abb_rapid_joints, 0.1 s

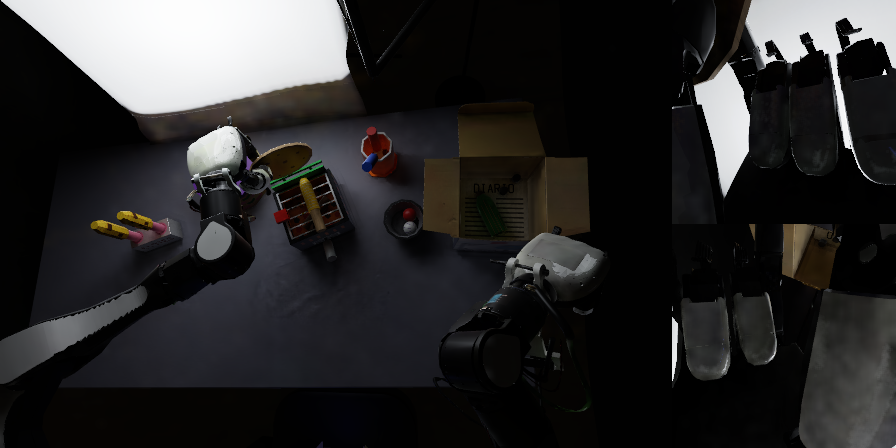R joints 20 -30 41 -62 -90 -22, 343 -417 222, 13 13 -98, -71 70 0, 45, tips 39 106 69, 43 37 75, 22 73 5, 37 71 -9, 48 71 -25. L joints 1 -95 79 76 79 -37, 577 23 210, 47 -63 -62, 85 50 13, 3, tips 44 -85 66, 44 -54 69, 22 -72 11, 34 -72 -3, 47 -70 -18. Camera 312 -245 867, 22 19 -96, 0 -98 -20
T_ROB_R: MoveAbsJ [19.6,-30.0,41.1,-61.8,-90.2,-22.5], vmax, fine, tool0;
T_ROB_R: g_MoveTo 44.6;
T_ROB_R: Set_thumb [39.0,106.4,69.3];
T_ROB_R: Set_index [42.8,37.5,74.5];
T_ROB_R: Set_middle [22.1,73.5,4.7];
T_ROB_R: Set_ring [36.8,71.3,-9.0];
T_ROB_R: Set_little [48.2,70.6,-25.4];
T_ROB_L: MoveAbsJ [1.3,-95.2,79.0,75.9,79.3,-36.8], vmax, fine, tool0;
T_ROB_L: g_MoveTo 3.1;
T_ROB_L: Set_thumb [44.2,-84.6,66.1];
T_ROB_L: Set_index [43.8,-53.8,68.7];
T_ROB_L: Set_middle [22.0,-72.3,10.9];
T_ROB_L: Set_ring [34.4,-71.7,-3.3];
T_ROB_L: Set_little [47.1,-70.2,-18.1];

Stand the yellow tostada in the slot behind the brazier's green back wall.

T_ROB_R: g_MoveTo 50.3;
T_ROB_R: Set_thumb [39.1,105.8,69.2];
T_ROB_R: Set_index [42.8,37.6,74.5];
T_ROB_R: Set_ring [36.7,71.3,-9.1];
T_ROB_L: MoveAbsJ [2.0,-96.0,79.6,76.7,79.1,-36.9], vmax, fine, tool0;
T_ROB_L: g_MoveTo 0.0;
T_ROB_L: Set_thumb [44.2,-84.9,66.2];
T_ROB_L: Set_index [43.9,-53.6,68.8];
T_ROB_L: Set_little [47.0,-70.2,-18.1];
